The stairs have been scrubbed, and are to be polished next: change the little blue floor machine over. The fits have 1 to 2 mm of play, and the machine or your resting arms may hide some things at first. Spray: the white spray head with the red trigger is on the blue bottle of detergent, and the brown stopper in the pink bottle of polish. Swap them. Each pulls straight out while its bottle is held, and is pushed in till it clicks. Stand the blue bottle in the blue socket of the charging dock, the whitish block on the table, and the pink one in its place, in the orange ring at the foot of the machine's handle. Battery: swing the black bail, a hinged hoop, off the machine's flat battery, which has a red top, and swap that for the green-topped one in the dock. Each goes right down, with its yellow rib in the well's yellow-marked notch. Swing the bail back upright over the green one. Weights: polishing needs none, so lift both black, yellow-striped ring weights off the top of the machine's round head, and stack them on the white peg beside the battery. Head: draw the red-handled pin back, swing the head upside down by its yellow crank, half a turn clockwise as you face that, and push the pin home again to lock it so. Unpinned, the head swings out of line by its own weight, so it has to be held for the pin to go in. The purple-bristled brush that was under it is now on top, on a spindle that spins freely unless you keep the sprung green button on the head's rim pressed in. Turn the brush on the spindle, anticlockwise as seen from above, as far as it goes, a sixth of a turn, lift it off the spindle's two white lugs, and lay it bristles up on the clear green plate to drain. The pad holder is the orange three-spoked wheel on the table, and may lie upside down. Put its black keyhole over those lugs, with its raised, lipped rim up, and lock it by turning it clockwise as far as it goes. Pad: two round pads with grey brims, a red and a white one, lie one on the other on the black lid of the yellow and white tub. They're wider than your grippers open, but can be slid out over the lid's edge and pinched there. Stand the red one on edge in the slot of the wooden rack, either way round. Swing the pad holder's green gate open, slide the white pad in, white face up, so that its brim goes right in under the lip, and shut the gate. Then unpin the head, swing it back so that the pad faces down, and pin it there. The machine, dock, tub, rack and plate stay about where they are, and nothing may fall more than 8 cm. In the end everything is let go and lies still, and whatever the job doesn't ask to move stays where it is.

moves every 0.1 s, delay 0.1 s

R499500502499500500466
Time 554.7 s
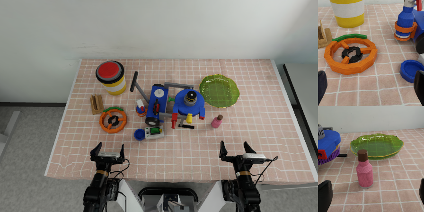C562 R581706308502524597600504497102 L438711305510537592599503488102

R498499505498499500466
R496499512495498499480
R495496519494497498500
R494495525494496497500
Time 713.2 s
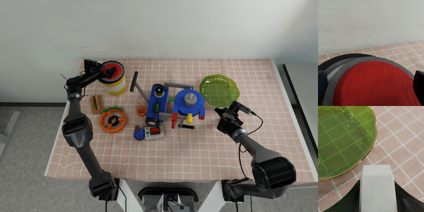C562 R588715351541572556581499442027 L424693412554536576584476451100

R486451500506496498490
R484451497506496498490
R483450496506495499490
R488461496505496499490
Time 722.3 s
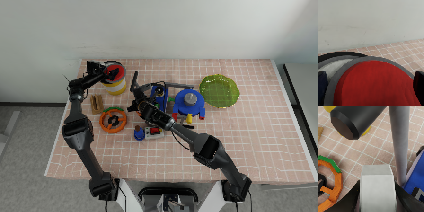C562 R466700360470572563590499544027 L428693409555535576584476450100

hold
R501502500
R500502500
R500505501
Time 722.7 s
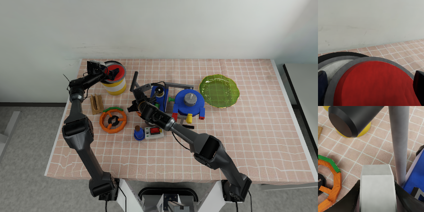C562 R467700360470572563590499544027 L428693409555535576584477451100

R500507500
R500506500
R500506501
R500506501
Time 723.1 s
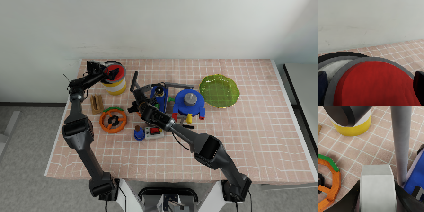C562 R467702360470572563590499544027 L428693409555535576584477451100

R500507501
R500506500
R500505500
R500503501
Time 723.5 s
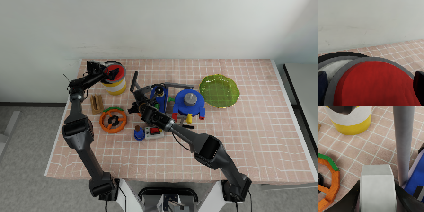C562 R467704360470572563590499544027 L428693409555535576584477451100

R500502500
hold
hold
hold
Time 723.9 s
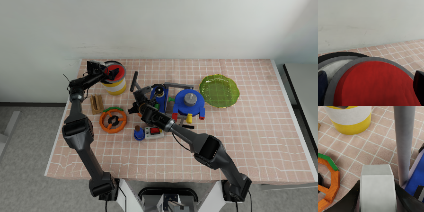C562 R467705360470572563590499544027 L428693409555535576584477451100

hold
R500503500 L497500501
R500505501 L495500503
R500512501 L493500504
R500517501 L493500505
R500518501 L494501503
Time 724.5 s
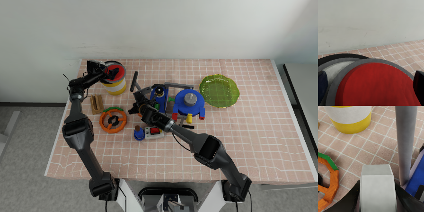C562 R467707360470572563590499544027 L428692410554535576584477451100

R500516501 L495502501
R500511501 L496498500
R500507501 L497493500
R500505500 L497483499
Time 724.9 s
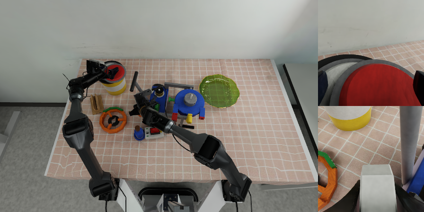C562 R467710360470571563590499544027 L427692410554535576584477451100

R500505500 L498475499
R500505501499500499514 L499475493497498497500
R501505501499500499512 L501477487495494495500
R500505501499500499509 L503485478492489493500
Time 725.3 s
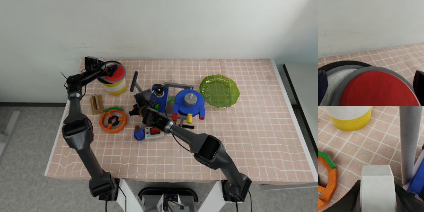C562 R467710360470571563590499544037 L427685409553536577584473454100

R500505500 L503494474489485491500
R502501496 L503502469488483490460
R503499493 L504506466488483490460
R508491486 L503508463488483490460
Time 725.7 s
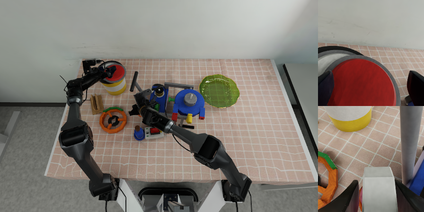C562 R466710360469571564590500544037 L428684400544541580588461471076

R512482479 L502509461489483490464
R511483482 L500507472493488493477
R514480481 L500510473493487494492
R519478480499501498500 L501513470492485493500
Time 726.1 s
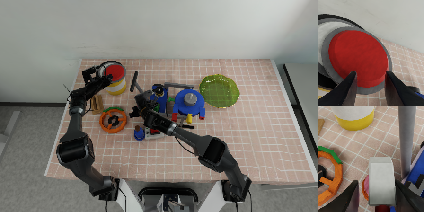C562 R468704354468571563589500545037 L429687388534547581587451492031

R518484484499501497500 L502510476494488494500
R523482487497500495500 L500510480495488494500
R530481488495498492500 L499513482494487494500
R530484489495497491500 L500512485495488494500
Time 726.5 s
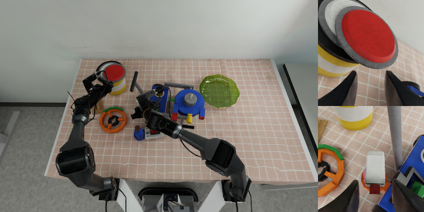C562 R472697349469572562589499546037 L430692379526551582584446508031

R534483489494494490500 L500513488495485494500
R538484488492491489500 L500514489495483494500
R531490490493492491500 L499510493496487495500
R524497491492489491500 L498509492498485495500
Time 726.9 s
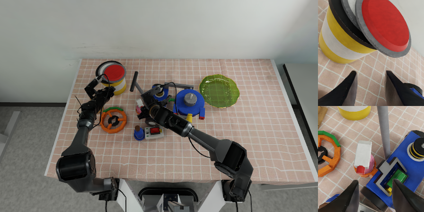C562 R481690345470578556584494554037 L431697375516556582576441526031

R519504492491485491500 L498510491499483494500
R512514497491480491500 L498510489500479493500
R505518502491478494500 L497509488502477491500
R498521507492477496500 L497504487505477491500
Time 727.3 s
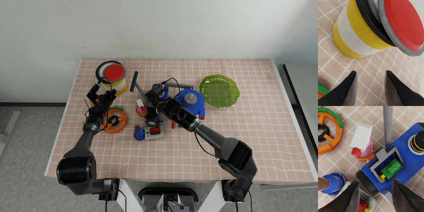C562 R486690343468584543573493568037 L431701371503557582566437541031

R494527509493477497500 L497501486507478491500
R493528511494477499500 L497496487511480492500
R493526513495477502500 L498492487513481493500
R494521515497477505500 L498488488515482492500
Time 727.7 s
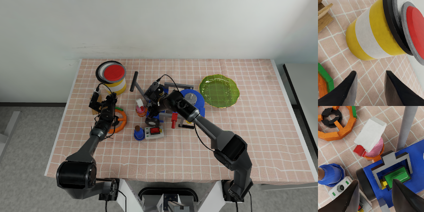C562 R485698347460587528553497585037 L431703366488553584547428552031

R494518517499477507500 L498485489517484492500
R494514521501478509500 L498484497519486492500
R494511523503478511500 L499482504520487492500
R497507520504483511500 L502483516521490492500
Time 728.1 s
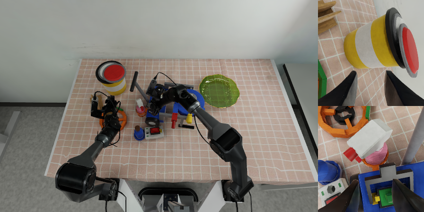C562 R483704353448584516530500595037 L431699363476540589529416545031

R499505516504487509500 L504488525520491492500
R499502509502492506500 L508491532521494491500
R498500504501496504500 L511490534521497491500
L510491528517499494500
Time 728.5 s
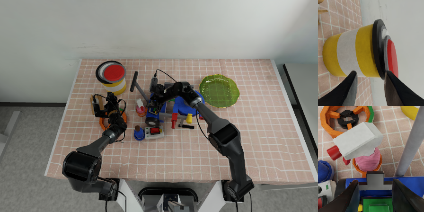C562 R482706358439578511516498599037 L432697371469522592513405527031

L511492524514501495500
L511493521512502495500
L512494519511502495500
L511495517510502496500
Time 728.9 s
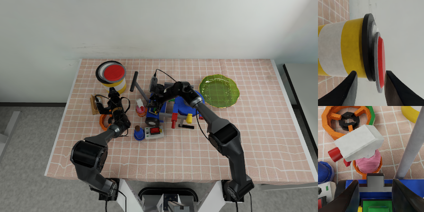C562 R482705358438577511515498599037 L434696376469513594507402516031

R501502501 L510495515509502497500
R501502500 L507495511506502499500
R501502500 L508496510506502499500
R501502500 L509496510506502499500
